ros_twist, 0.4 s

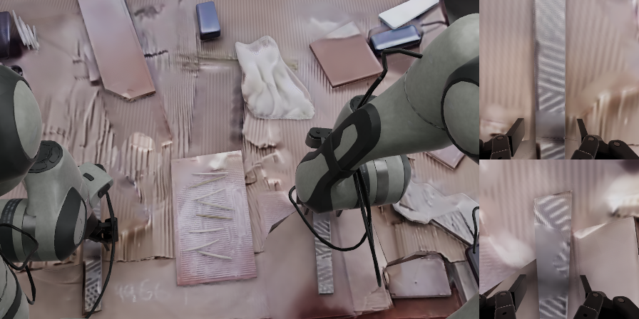R 406 -157 28, 6 9 -99, -7 -99 -9, 65. L 341 329 29, 9 0 -100, 9 -100 1, 64. Camera -190 50 1018, 60 -3 -80, -5 -100 0

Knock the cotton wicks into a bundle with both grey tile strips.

right_twist: {linear: {x: -0.001, y: -0.001, z: -0.006}, angular: {x: 0.00, y: 0.00, z: 0.00}}
right_gripper: {position: 0.025}
left_twist: {linear: {x: 0.001, y: -0.001, z: -0.007}, angular: {x: 0.00, y: 0.00, z: 0.00}}
left_gripper: {position: 0.025}
